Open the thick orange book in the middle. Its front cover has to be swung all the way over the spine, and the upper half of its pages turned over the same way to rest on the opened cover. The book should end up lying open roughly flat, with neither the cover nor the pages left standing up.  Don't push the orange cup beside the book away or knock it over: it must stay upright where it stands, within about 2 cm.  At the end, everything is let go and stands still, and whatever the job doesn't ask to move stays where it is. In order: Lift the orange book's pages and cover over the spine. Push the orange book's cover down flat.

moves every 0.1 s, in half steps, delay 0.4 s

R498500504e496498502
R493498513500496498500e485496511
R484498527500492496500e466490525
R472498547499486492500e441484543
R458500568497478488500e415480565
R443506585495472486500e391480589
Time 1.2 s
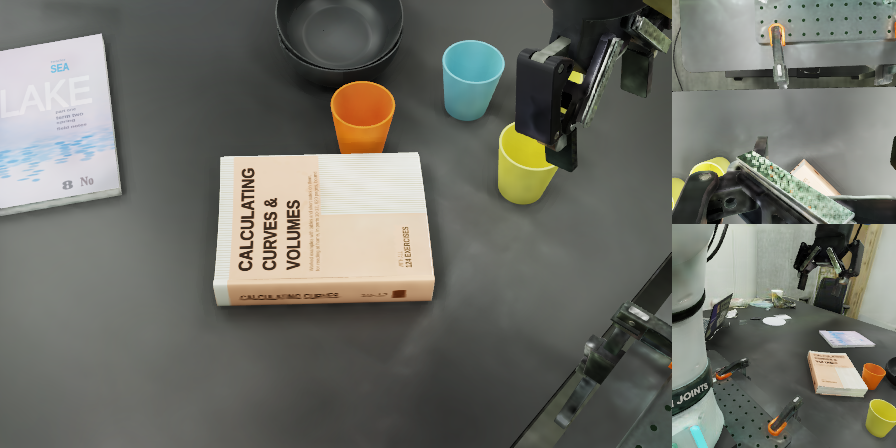C555 R547616351521597486432505427088e611508281

R428516598491468485500e375486613
R413532608487464485500e365496636
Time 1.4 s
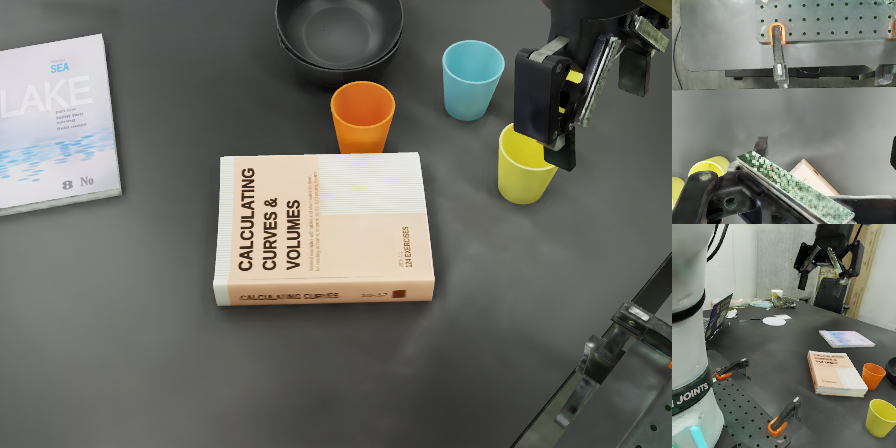C555 R546615352522597487433505426088e609507282

R399548611483460487500e359512656
R387566614477458490500e360530672
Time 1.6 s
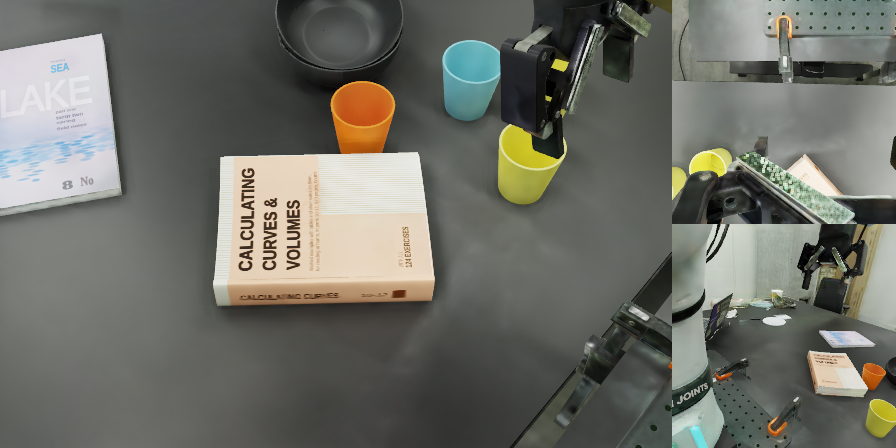C555 R543615357525596488438507422088e604506286

R377584613473458494500e367552684
R371600609470456501500e376574693
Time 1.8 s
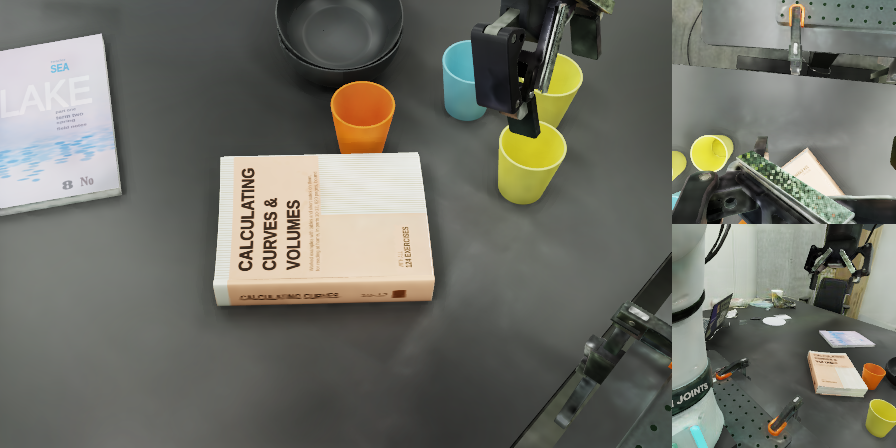C555 R538616363529595489445507417088e596505293

R368614603466458507500e394596698
R368624597463460513500e412616698
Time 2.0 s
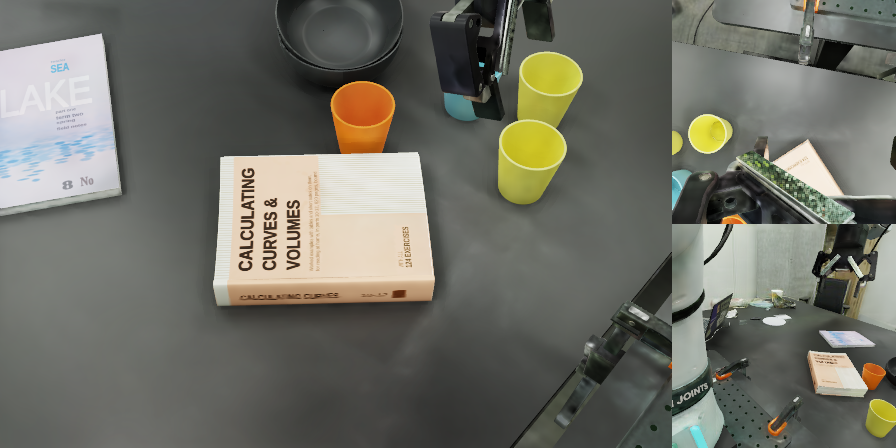C555 R531620370532594488454505411088e587506303

R371628593461464519500e432634692
R377628587460470525500e449648681
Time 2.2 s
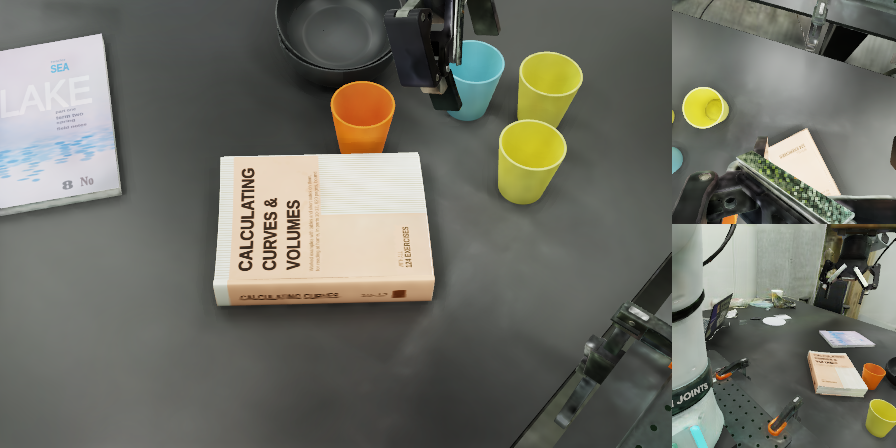C555 R523627377534593486464500407088e579510315

R384626582460474529500e466658665
R398618579463480533500e480664648
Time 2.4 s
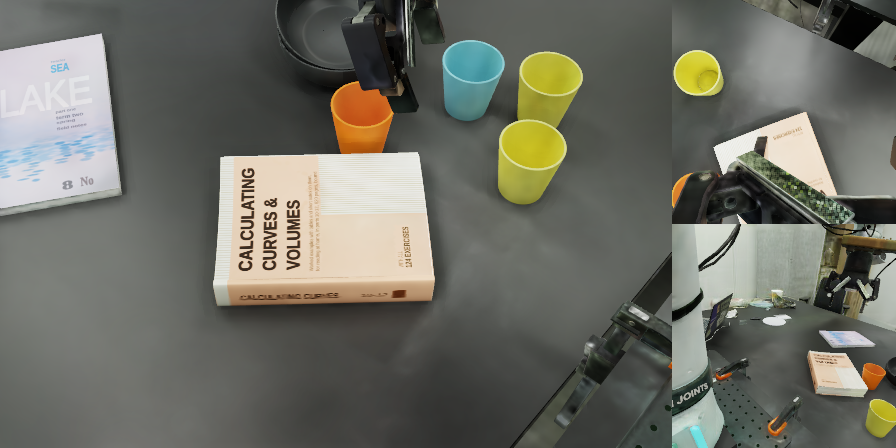C555 R515635383534592482474491404088e572516327

R412610574465486533500e495664629
R425598569469490533500e503658610
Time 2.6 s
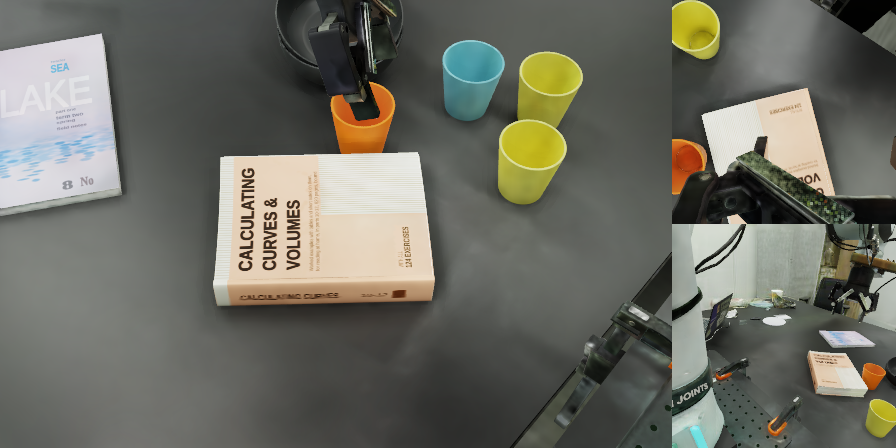C555 R506645388530592477483481403088e568524340

R439586565473494532500e510650592
R453574558476498530500e512636571
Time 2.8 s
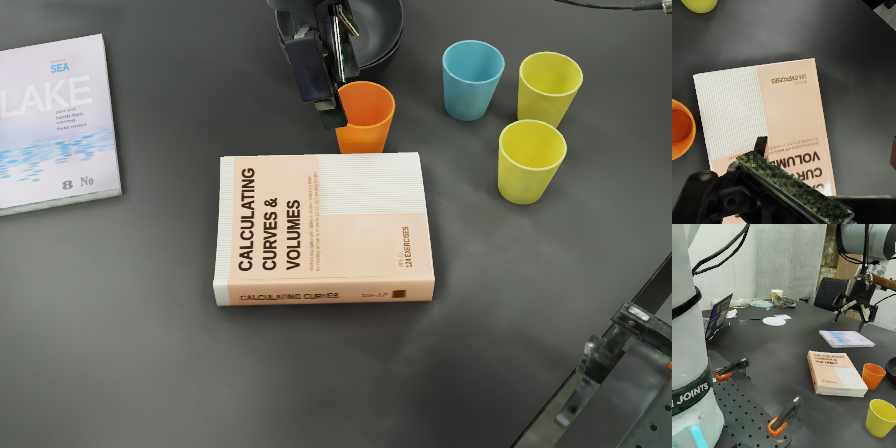C555 R499655393524592470491471405088e566535351

R464558551480500526500e513616555
R473542542484500521500e509594539
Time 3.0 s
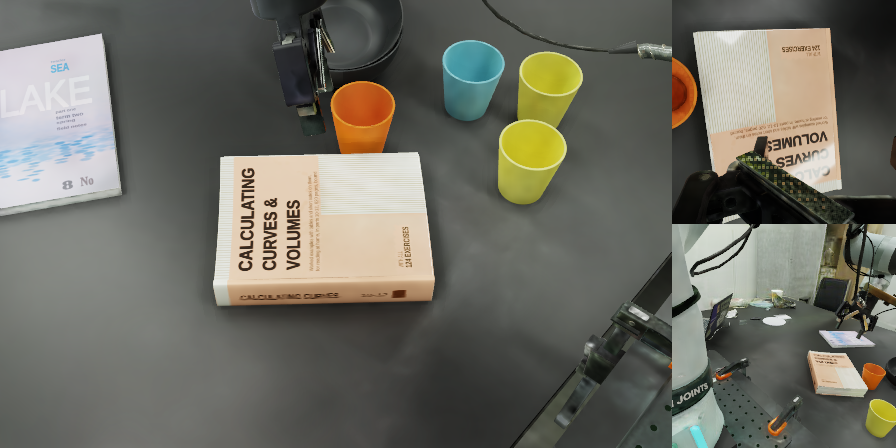C555 R494663398518591463496464407088e566545359

R481524532489500515500e504568524
R486508519493498509500e499544514
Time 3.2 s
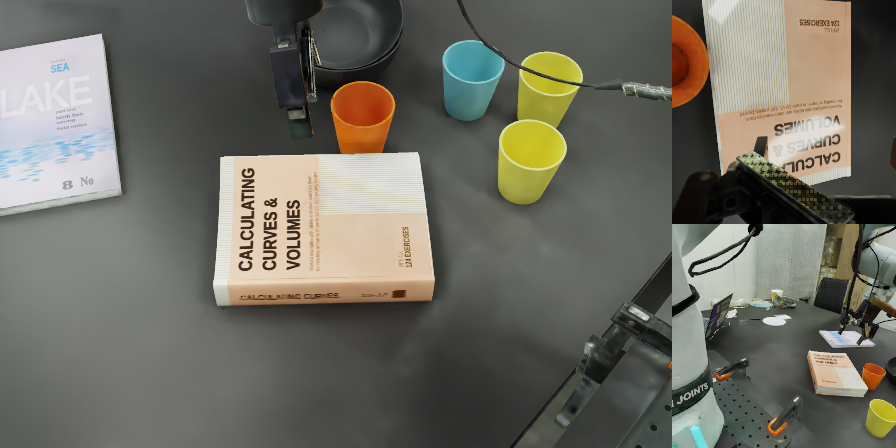C555 R491670401511590458500458409088e567554365

R489496511496496504500
R493490507
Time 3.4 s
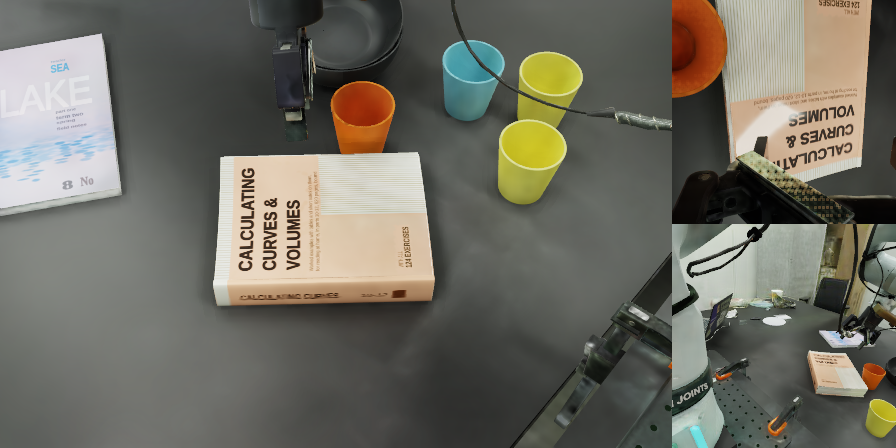C555 R489675404505589454501454411088e569561368

R497490506
R499492506
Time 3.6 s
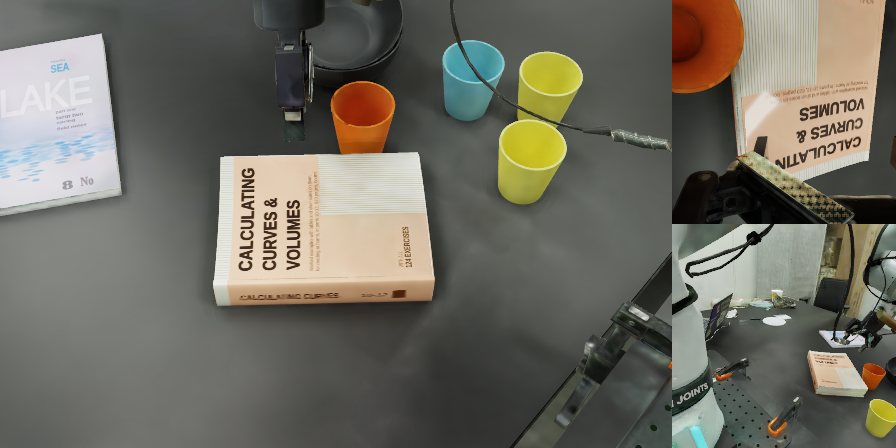C555 R488677406502588453502452412088e569565370

R501494506
R500498504
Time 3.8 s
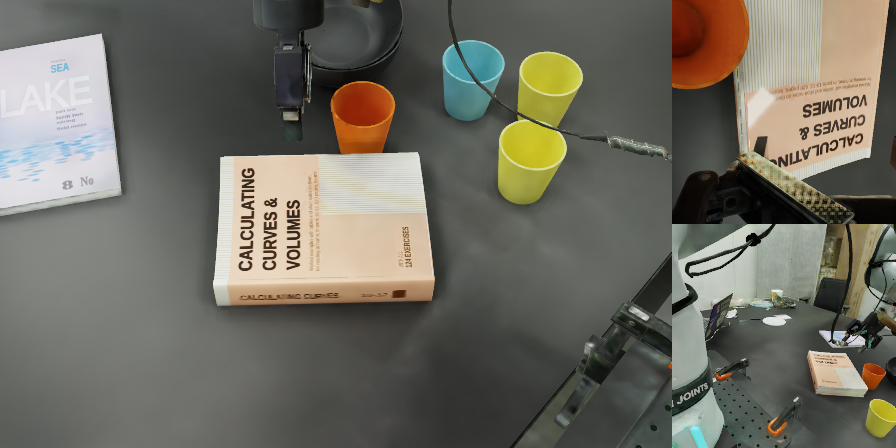C555 R487677406501588452503452412088e569566370

hold
hold
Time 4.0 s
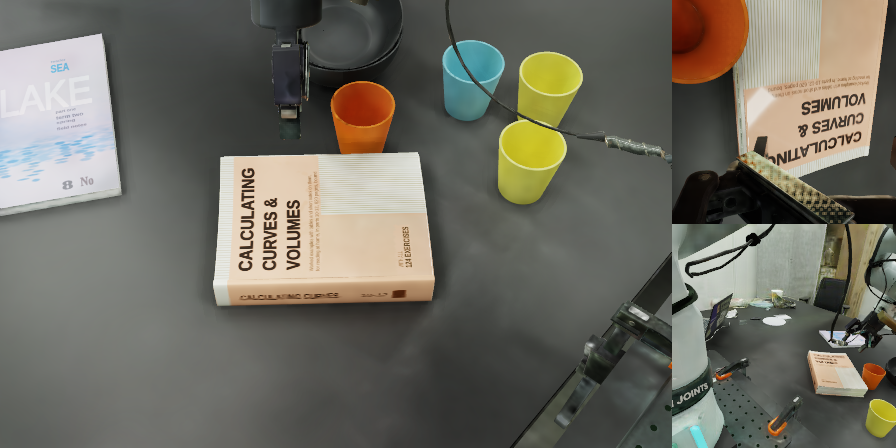C555 R487676406502588452503452412088e569566370

hold
hold
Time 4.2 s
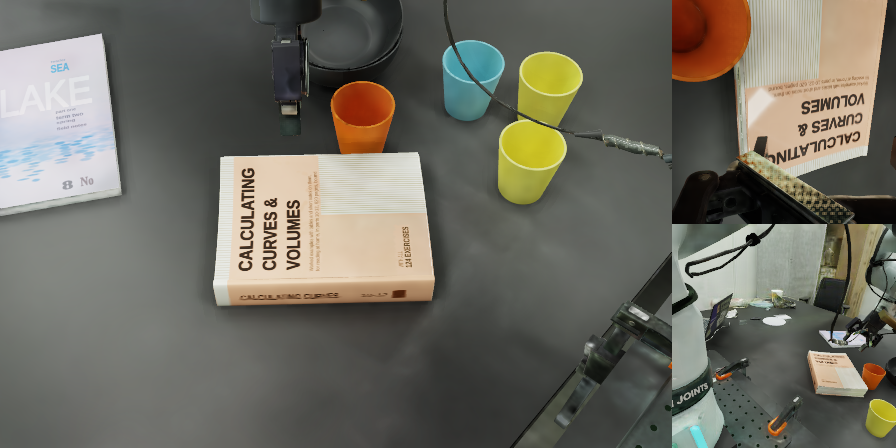C555 R487676407502588452504452412088e569566370

hold
hold
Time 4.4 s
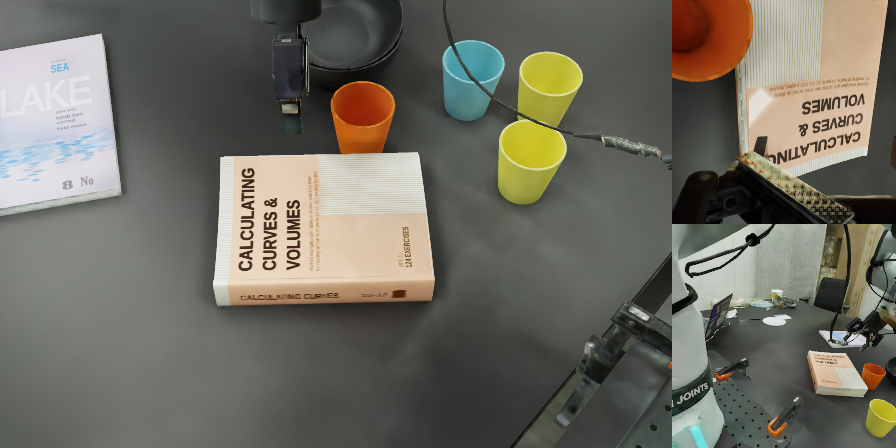C555 R487676407502588452504452413088e569567370

R498520502496500498500
R495542506492500499500
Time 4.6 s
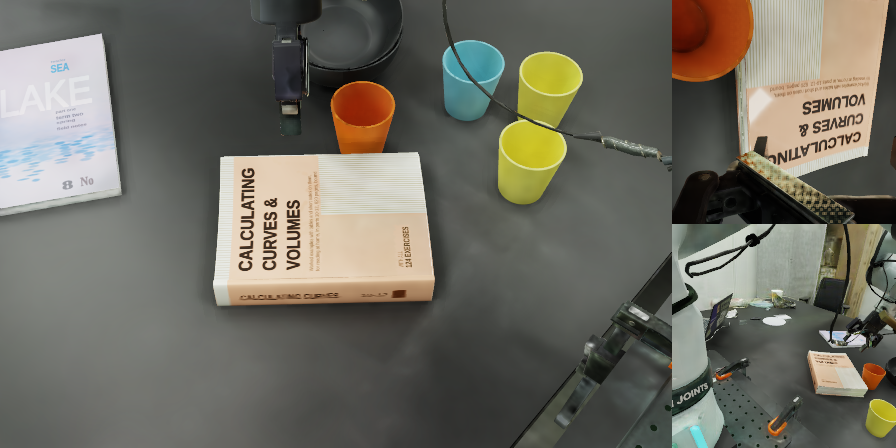C555 R487676407502588452504452413088e569567370

R493572507492500499500
R491596509492502499500
R493592509
R493586509
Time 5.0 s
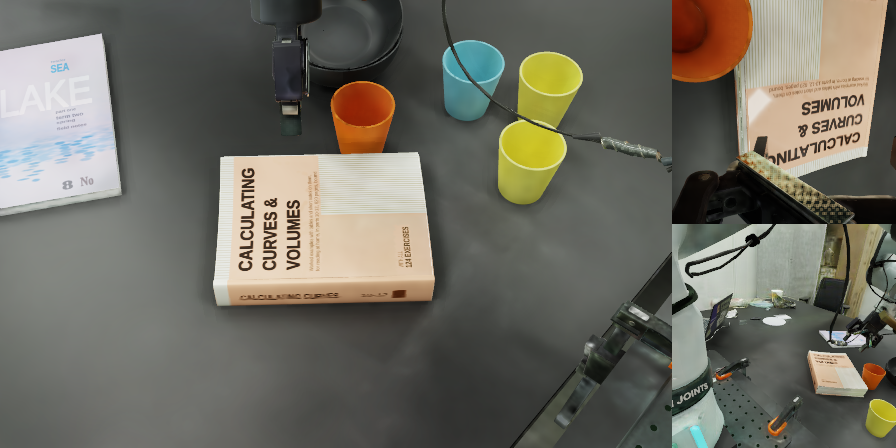C555 R487677407502587450504450413088e568569370

R493578511
R494564502
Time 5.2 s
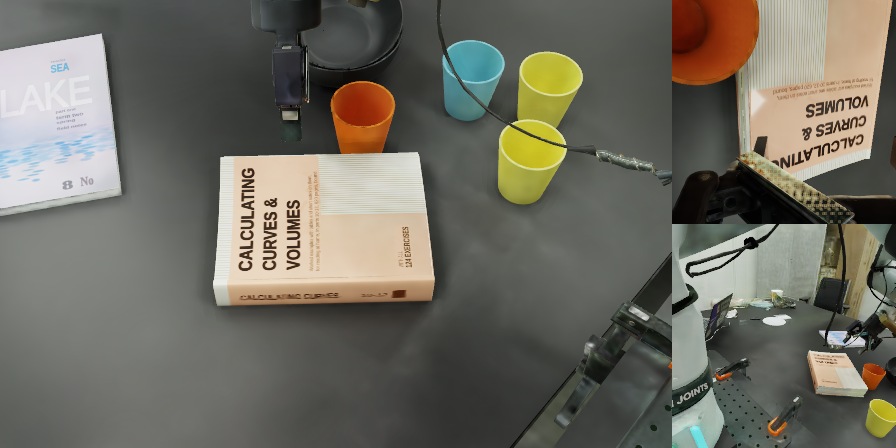C555 R487682407502585448504448415088e567574371

R495556492
R496540482
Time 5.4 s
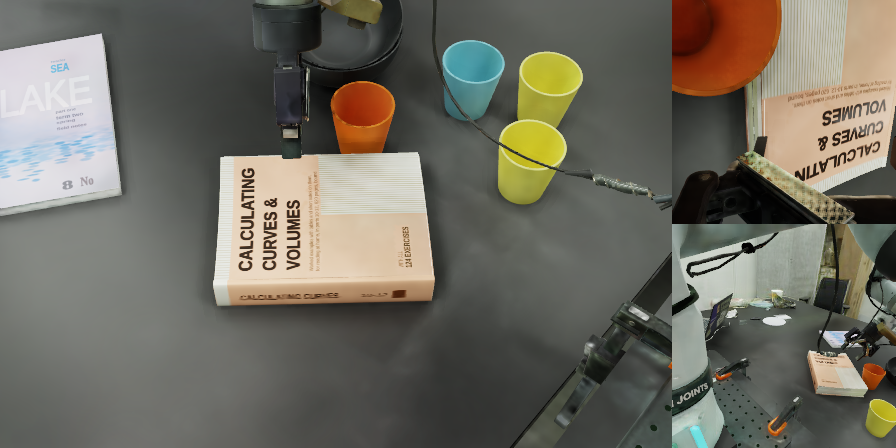C555 R487690406502584446504446416088e565580371

R496528478
R498514476
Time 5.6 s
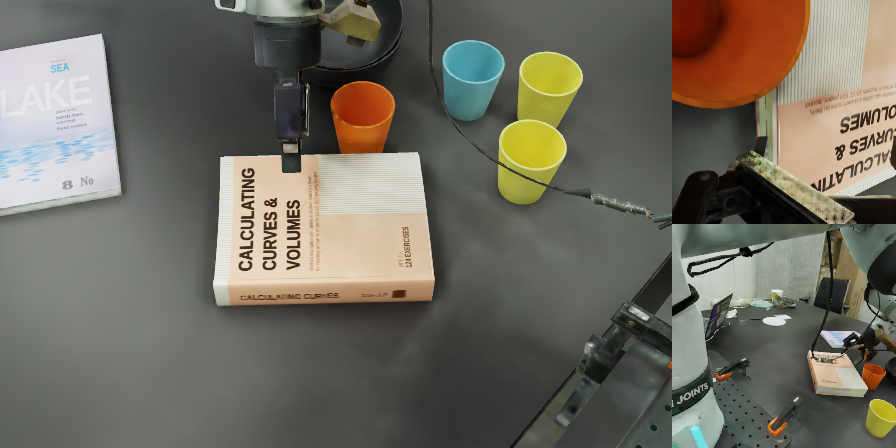C555 R487695406502584446503446416088e564584371

R502506474
R506492479
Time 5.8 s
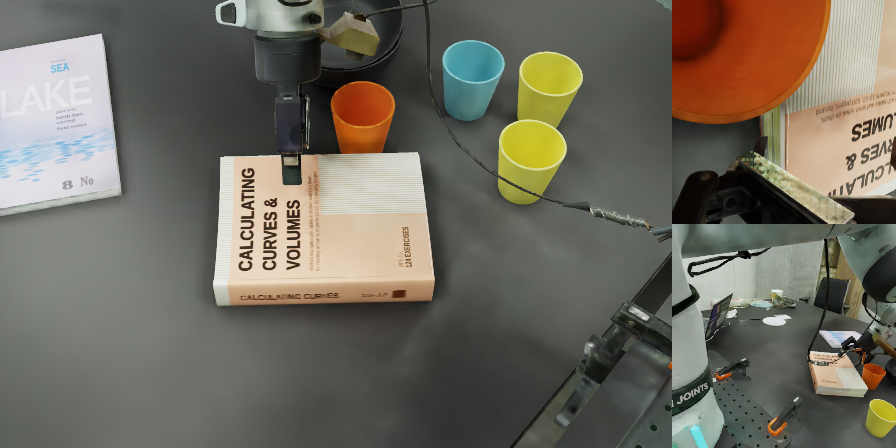C555 R487698404502584445503445417088e563586370

R511478485506500498500
R510460481
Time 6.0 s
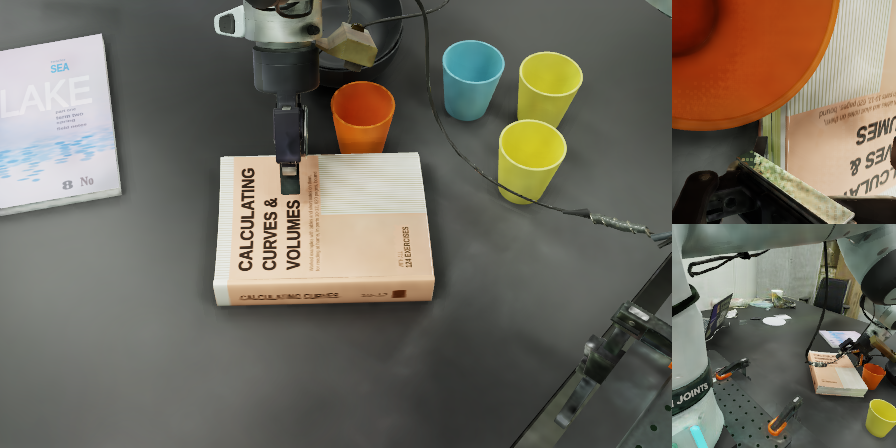C555 R486700403502584445504445417088e563587370

R512446475
R513426461
